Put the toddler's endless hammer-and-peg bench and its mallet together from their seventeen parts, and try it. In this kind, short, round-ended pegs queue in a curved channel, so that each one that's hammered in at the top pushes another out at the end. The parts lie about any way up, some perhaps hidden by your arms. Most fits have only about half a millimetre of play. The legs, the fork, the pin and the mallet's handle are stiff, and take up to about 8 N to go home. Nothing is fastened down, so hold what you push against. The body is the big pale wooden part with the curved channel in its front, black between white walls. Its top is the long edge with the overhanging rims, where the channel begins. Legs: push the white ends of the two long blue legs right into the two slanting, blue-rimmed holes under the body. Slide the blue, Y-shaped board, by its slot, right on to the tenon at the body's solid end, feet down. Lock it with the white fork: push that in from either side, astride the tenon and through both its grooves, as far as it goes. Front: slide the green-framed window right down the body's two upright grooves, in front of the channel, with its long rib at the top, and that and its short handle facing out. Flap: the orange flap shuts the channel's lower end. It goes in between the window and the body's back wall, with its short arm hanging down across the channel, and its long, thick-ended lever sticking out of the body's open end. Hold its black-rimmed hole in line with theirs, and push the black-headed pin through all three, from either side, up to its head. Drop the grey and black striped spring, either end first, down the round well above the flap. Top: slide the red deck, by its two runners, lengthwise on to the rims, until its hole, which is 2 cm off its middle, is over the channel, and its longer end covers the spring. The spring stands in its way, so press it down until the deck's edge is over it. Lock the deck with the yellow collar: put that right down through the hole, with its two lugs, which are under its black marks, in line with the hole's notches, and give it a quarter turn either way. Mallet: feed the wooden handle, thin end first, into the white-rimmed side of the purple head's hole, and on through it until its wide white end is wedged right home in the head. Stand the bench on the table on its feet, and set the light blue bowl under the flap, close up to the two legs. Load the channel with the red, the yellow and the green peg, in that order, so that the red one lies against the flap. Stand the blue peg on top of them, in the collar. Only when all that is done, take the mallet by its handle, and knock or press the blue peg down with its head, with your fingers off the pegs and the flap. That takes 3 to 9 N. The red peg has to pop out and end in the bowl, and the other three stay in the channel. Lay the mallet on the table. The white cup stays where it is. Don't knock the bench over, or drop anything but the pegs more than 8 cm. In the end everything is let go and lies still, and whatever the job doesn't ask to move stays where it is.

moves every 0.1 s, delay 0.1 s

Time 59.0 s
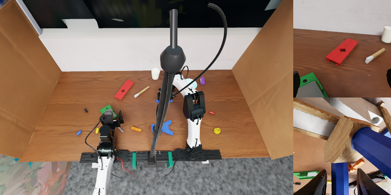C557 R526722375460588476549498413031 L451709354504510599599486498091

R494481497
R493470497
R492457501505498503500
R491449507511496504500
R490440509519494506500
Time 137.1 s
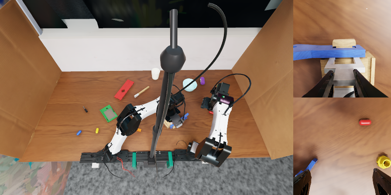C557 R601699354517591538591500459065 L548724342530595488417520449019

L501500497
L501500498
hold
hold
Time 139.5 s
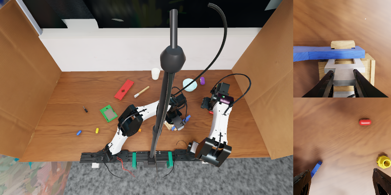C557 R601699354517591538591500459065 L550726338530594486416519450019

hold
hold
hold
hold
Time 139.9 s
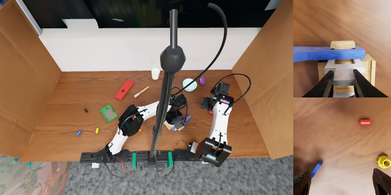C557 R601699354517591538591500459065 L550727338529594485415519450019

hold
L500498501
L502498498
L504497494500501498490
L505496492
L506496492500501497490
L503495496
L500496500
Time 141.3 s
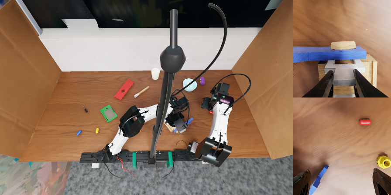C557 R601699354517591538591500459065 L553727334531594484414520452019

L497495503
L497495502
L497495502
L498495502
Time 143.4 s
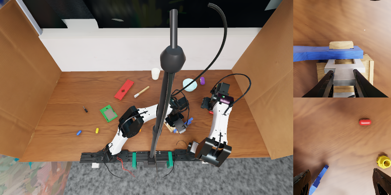C557 R601699354517591538591500459065 L552726334530594486415520452019

L511497487503501501490
L510497488
L509497490
L508498493
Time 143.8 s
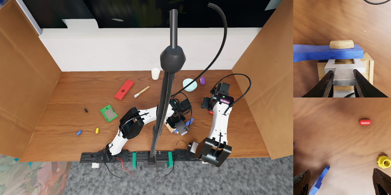C557 R601699354517591538591500459065 L554726332528596490415520452019

L507498493499502498490
L507498493499503498490
L506499493499503499490
L506499493499503499490
L505500495
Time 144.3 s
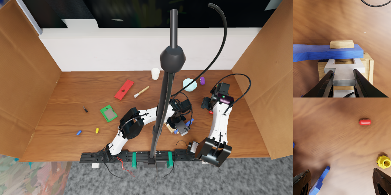C557 R601699354517591538591500459065 L554725331528595490414520453019

L503502497
L502503499
L502503499
L501503499
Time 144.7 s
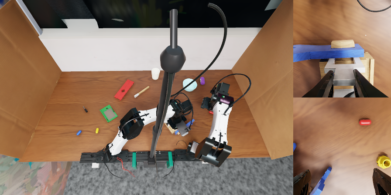C557 R601699354517591538591500459065 L555724330529595489414521453019

L500504499
L500504500
L500505500
L500504500
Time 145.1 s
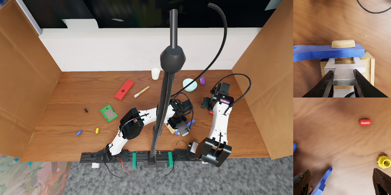C557 R601699354517591538591500459065 L555724330529595489414521454019

L499504500
L499503500
L499503500
L499502500
L499502500
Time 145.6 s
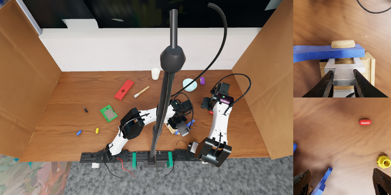C557 R601699354517591538591500459065 L555725330529595488414520454019

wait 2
L501504498
L504506496499499500490
L505508493
L506509491
L507511489499498500490
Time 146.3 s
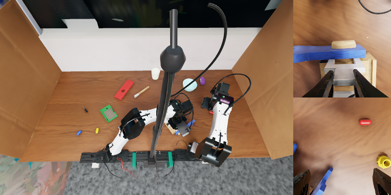C557 R601699354517591538591500459065 L557726330530595488414521454019

L506512489498497501490
L502511491498497502490
L498509494499498502490
L498508495
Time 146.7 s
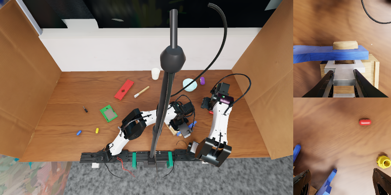C557 R601699354517591538591500459065 L559727328531594488414522453019

L498508495
L498508495
L498508495
L497508495
L497508495
L497508495
L497508495
L497508495
L497508495
L497508495
L502507489
L507507483499501503490
L506506484
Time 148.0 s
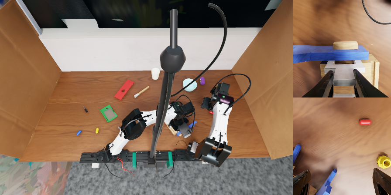C557 R601699354517591538591500459065 L559727328531595489415522453019

L503505487
L498505493
L497505495
L498506496
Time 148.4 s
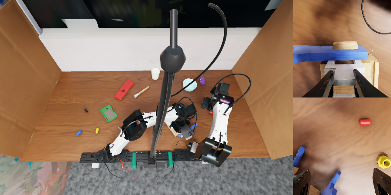C557 R601699354517591538591500459065 L561727326531595489414522454019

L499506496
L500505497
L502505498
L501506497
L500507496
L500508495
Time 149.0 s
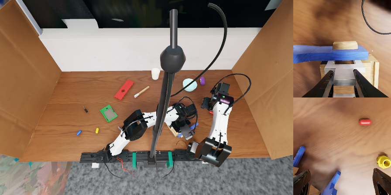C557 R601699354517591538591500459065 L561727326530595488414521454019

L501509495
L500509495
L500509495
L500509495
L500509495
L500509495
L500509495
L499509496
L499508496
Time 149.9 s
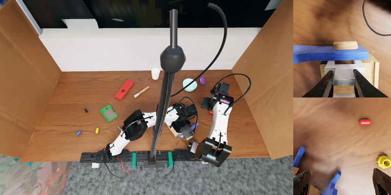C557 R601699354517591538591500459065 L561727325530595488414522454019

L499509496
L499508496
L499508496
L499508496
L499508496
L493504502
L487500509
L481495514500500502490
L476491519
L478491517
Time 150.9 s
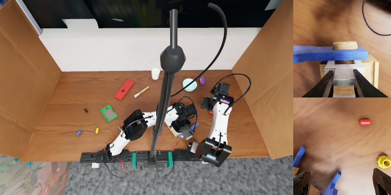C557 R601699354517591538591500459065 L561727326531594485414521454019

L480491516503499502490
L482490515505499502490
L482490515506499502490
L483490516506498502490
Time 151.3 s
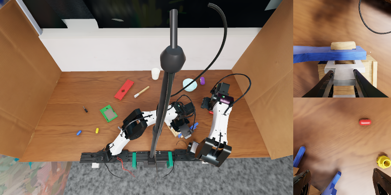C557 R601699354517591538591500459065 L560727326531593483414520454019

L483490516506498502490
L487490517506498502490
L493489516506498500490
L498490513506498499490
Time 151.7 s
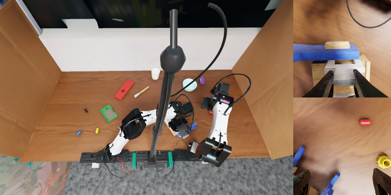C557 R601699354517591538591500459065 L555727327528595483413517454019

L501491509505498498490
L502493505503499498490
L502496503
L502498501
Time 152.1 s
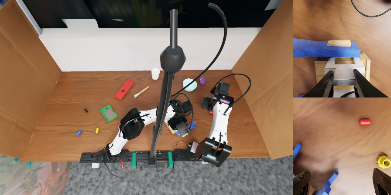C557 R601699354517591538591500459065 L555725329528595487413520454019

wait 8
L500497500
L499493499
L499493499
L499494499
L502495496
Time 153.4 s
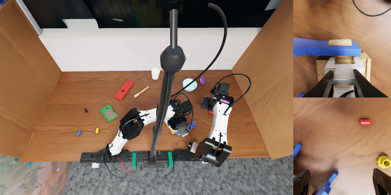C557 R601699354517591538591500459065 L554724330529595490414521454019

L505497489
L509497482496502500490
L511497480496502499490
L513498477495502499490
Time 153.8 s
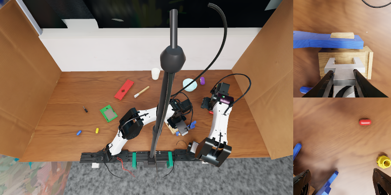C557 R601699354517591538591500459065 L555723331530595492415522453019

L512501474495502500490
L513501474495502500490
L513502475494502500490
L513503476494502500490
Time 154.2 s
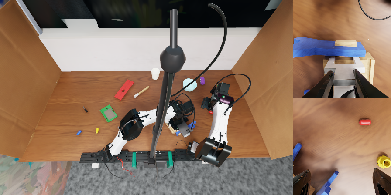C557 R601699354517591538591500459065 L558722328531595491415523453019

L513505475494502501490
L513507474494503501490
L513509473493503502490
L512512473493502503490
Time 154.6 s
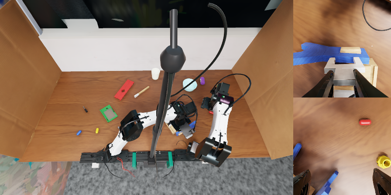C557 R601699354517591538591500459065 L560719325533594491415526453019

L512513474493502503490
L509515476493502504490
L506516479493503504490
L504519482493502504490
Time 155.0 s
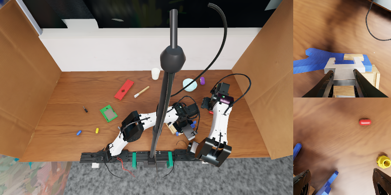C557 R601699354517591538591500459065 L563719323534594491416526453019

L504521483493503504490
L505524483493503504490
L505527483493503504490
L504526483493503504490
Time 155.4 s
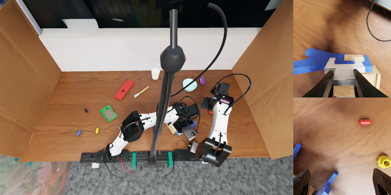C557 R601699354517591538591500459065 L563719323535593491416527453019

L502524482493503505490
L499525484493503505490
L498526487493503505490
L498526486493503505490
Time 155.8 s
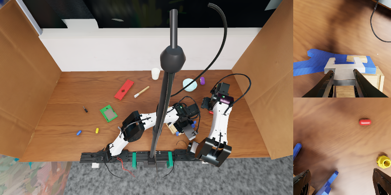C557 R601699354517591538591500459065 L564720324535593491416527453019

L498525484493503506490
L499524485493503505490
L499524485493503505490
L499524485493503505490
L499524484493503505490
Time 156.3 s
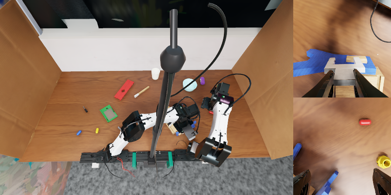C557 R601699354517591538591500459065 L564721323535593490416526453019

L499520486494503505490
L499512490496502503490
L500503493498502501490
L500499494
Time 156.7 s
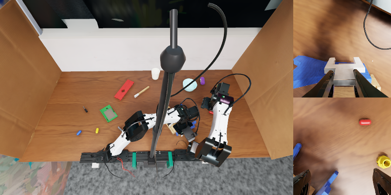C557 R601699354517591538591500459065 L564726321531594485414521453019

L499499496
hold
hold
hold
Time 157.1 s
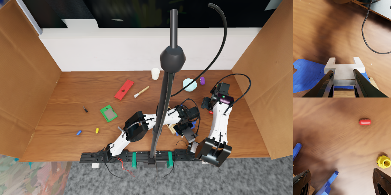C557 R601699354517591538591500459065 L564726320531594485414521453019

hold
L497499503
L495499505500501499490
L493499507
L492496507
L496492509501501497490
L498489508501500496490
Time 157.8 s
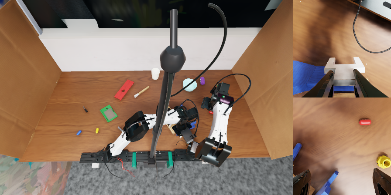C557 R601699354517591538591500459065 L561729320528595483413517455019

L500487506501500496490
L501487505501500496490
L502486506501499495490
L502486506501499495490
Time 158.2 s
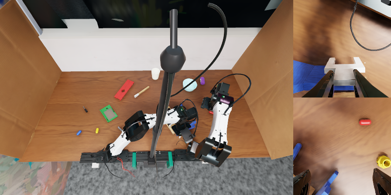C557 R601699354517591538591500459065 L561730320527595482412517455019

L502486505502499496490
L502489503501500496490
L502494501
L501499501
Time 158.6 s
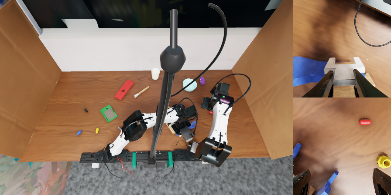C557 R601699354517591538591500459065 L561726322532593484413522455019

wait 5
L498501503
L497501506
L496500509500500501490
L496500509
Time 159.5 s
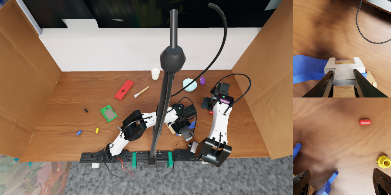C557 R601699354517591538591500459065 L560726323532593484414521454019

L496500509499501502490
L495500508
L498499509
L499500510
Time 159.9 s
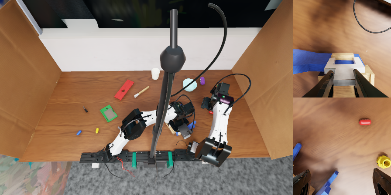C557 R601699354517591538591500459066 L558726325531593482413520455019

L500500510
L501501509
L501501509
L501501509
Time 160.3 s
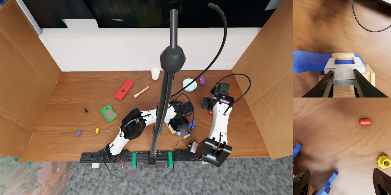C557 R601699354517591538591500459066 L558726326532593481413520456019

L501501509
L501501509502498502490
L501503508502498502490
L500506507501499502490
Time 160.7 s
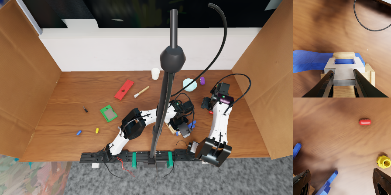C557 R601699354517591538591500459066 L559724326532593481413521456019

L499507505
L498507503
L498506502
L498505502
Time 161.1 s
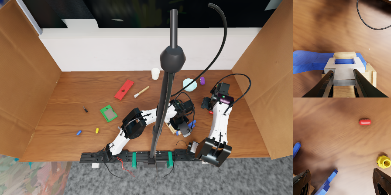C557 R601699354517591538591500459066 L559725327532593481413521456019

L498504502
L498503502
L499502502
L499501502
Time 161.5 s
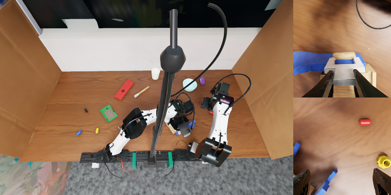C557 R601699354517591538591500459066 L559726327531593481413520455019

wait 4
L500503500
L501505500498501499490
L500507499497501499490
L501509499496501499490
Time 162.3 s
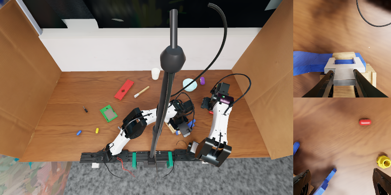C557 R601699354517591538591500459066 L559726328531593481413520455019

L501508498496501499490
L501507496496501499490
L501506495497501499490
L501506495497501499490
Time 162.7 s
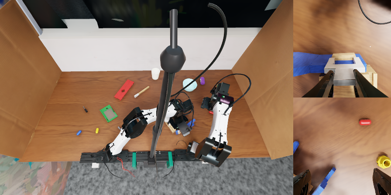C557 R601699354517591538591500459066 L559727329531593480413519455019

L500506495
L500506495
L500506494
L500505494
